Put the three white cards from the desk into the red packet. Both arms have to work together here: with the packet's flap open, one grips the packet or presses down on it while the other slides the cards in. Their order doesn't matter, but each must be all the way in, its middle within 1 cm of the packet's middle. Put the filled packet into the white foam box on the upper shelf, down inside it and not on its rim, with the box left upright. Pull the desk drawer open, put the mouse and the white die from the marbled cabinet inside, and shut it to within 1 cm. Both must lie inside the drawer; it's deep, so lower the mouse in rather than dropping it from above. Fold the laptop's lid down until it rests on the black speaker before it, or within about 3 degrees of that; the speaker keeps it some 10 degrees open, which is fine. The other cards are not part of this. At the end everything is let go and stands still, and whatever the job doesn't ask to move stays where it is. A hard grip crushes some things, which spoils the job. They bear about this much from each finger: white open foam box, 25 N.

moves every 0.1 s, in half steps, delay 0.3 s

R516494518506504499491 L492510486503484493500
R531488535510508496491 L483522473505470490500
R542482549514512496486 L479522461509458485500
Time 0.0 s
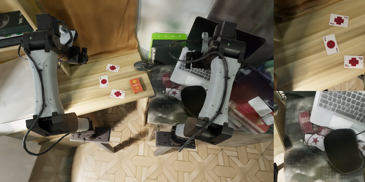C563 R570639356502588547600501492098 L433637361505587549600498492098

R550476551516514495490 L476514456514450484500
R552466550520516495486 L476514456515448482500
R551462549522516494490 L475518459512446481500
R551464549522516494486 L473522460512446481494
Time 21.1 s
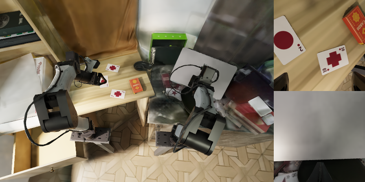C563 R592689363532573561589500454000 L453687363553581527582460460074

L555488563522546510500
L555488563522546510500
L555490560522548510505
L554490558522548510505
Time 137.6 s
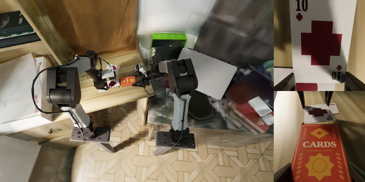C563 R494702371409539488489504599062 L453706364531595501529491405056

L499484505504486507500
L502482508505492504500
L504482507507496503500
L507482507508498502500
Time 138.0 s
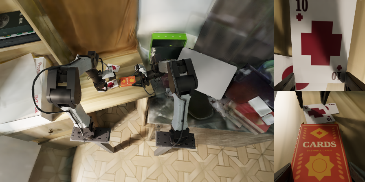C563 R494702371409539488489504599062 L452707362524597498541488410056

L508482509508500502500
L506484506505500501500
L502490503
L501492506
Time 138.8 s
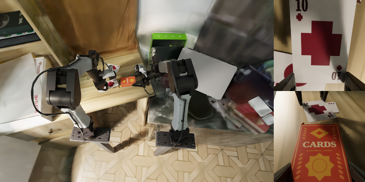C563 R494702371409540488489504599062 L452705363523597500543490410056

hold
hold
hold
hold
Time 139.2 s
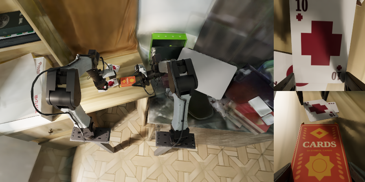C563 R494702371409540488489504599062 L452705363523597501543491410056

L506504499
L515508498
L521508496
L522508498
L518508498
L516506500
L510506494
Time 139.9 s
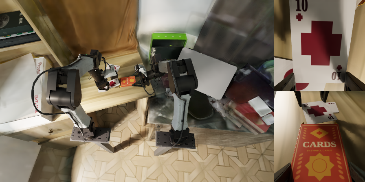C563 R494702371409540488489504599062 L455704363523597500541491409056

L506506491
L502506487
L500508481
L499512479496500500500
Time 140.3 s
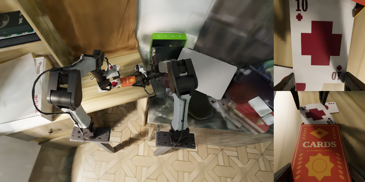C563 R494702371409540488489504599062 L458704362523597500541491409056

L499516479496502500500
L500516484496506500500
L499518487496510500500
L498518489496514500500
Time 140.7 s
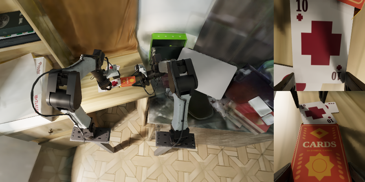C563 R494702371409540488489504599062 L458703362522597502542492409056

L499516494496518500500
L501518497496520500500
L499516503496520500500
L501518506495520499500
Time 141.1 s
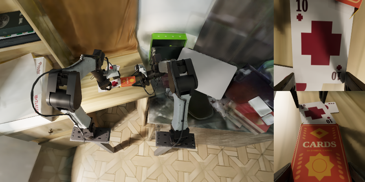C563 R494702371409540488489504599062 L458703362522597502538493408056

L502518508495522499500
L504518510495522499500
L505518509495522499500
L505518504495516499500
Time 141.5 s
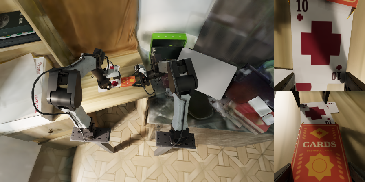C563 R494702371409540488489504599062 L458703364522598501529494405056

L503520498495510499500
L502520496493506497500
L503520493493504497500
L503520493492504498500
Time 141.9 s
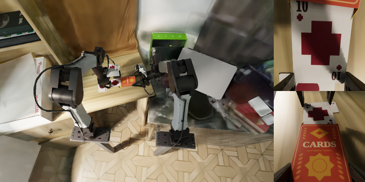C563 R494702371409540488489504599062 L458703366522598500522495403056

L502520492492502498500
L502516496493502497500
L503508498
L502504496
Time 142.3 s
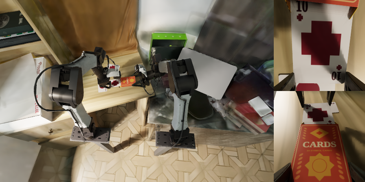C563 R494702371409540488489504599062 L458704365522598498521493402056

L502502496
L503502498
L503502498
L503502498
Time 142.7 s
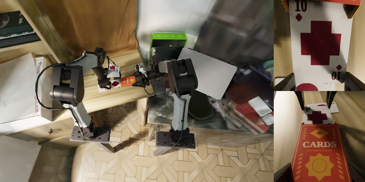C563 R494702371409540488489504599062 L458705365522597496520492402055

hold
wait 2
L507500503500504500500
L511500507500508500500
L517498513501508502500
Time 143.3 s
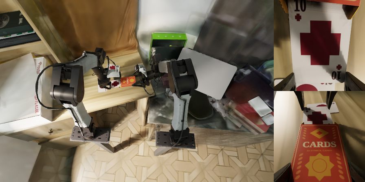C563 R494702371409540488489504599062 L459705365523597496520492402055

L523496514504508502500
L527494514504506502500
L527494514
L531494512
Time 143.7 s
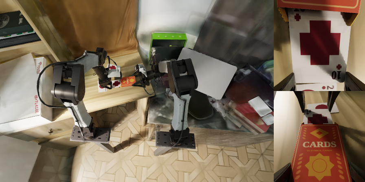C563 R494702371409540488489504599062 L461706366524597495516491402055

L531494512
L530494510501496506500
L530496510501494506500
L533496508501494506500
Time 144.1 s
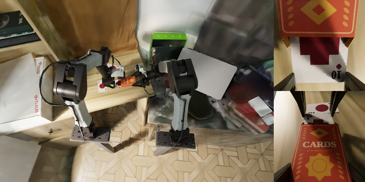C563 R494702371409540488489504599062 L466705367525597495511492401055

L536494509501492506500
L526496508500492504500
L511496507500492504500
L500498504500492504500
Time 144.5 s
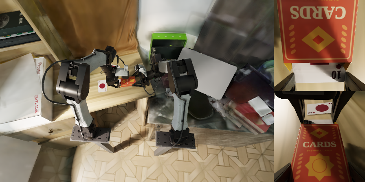C563 R494702371409540488489504599062 L472705368525597495511492401055

L500498504501494506500
L500498504501494506523
L500498504501496506523
L499498505502496503512
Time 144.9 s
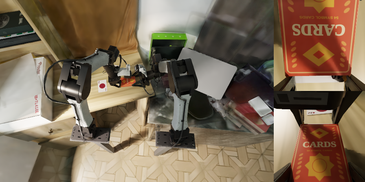C563 R494702371409540488489504599062 L474705368525597495512491401055

L494498506502496503500
L484480505
L477460505
L475462508505484504500
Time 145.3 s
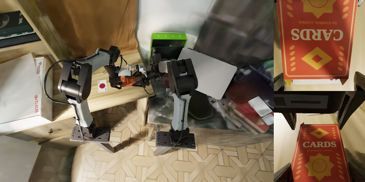C563 R494702371409540488489504599062 L475704368524597494513491401077

L471470513510468501500
L464474510511454503500
L462478502508446502500
L459486494504442502500
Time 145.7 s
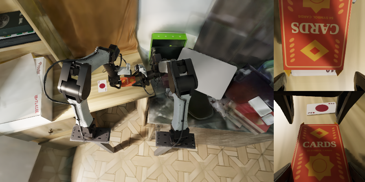C563 R494702371409540488489504599062 L473702368523597493519489402077

L460492492504440502500
L458492493504440502500
L459490494504440502500
L459490494505440504500
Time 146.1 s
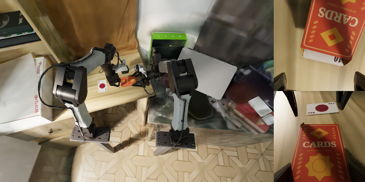C563 R494702371409540488489504599062 L469699369523597503544492410077

L458492493505440504500
L458492493505440504500
L456492494504438502500
L455492495505438504500
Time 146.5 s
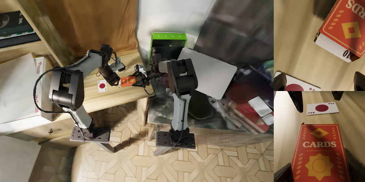C563 R494702371409540488489504599062 L465698369520598510567494426077

L455494495505438504500
L455494495505438504500
L454494493505438504500
L454492493505438504500
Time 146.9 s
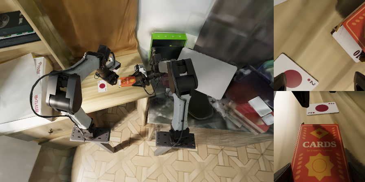C563 R494702371409540488489504599062 L461697369515598516586495448077

L454492493508438505500
L464494494507454503500
L463496492505458504500
L463498492505460504500
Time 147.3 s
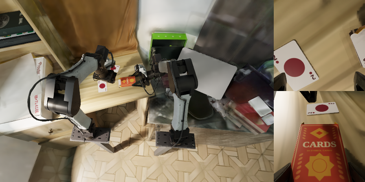C563 R494702371409540488489504599062 L457696369510598520597496475077

L463496492506460506500
L464494491506460506500
L463494492506458506500
L462496491506458506500
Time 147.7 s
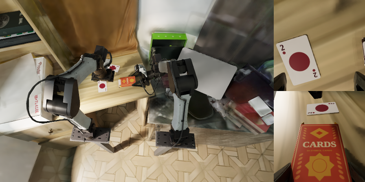C563 R494702371409540488489504599062 L455696369505598522600496494077

L466496490503470505500
L472498489503480505500
L477498489503488505500
L479498489503492505500
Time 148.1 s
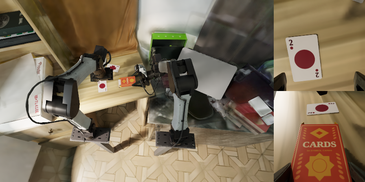C563 R494702371409540488489504599062 L452695369501597523599497511077

L479498489503496505500
L481498488503496505500
L484498493
L491500496
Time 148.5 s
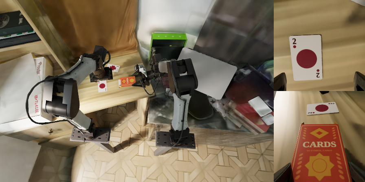C563 R494702371409540488489504599062 L452695369499597523599497515077

L495502499
hold
hold
hold
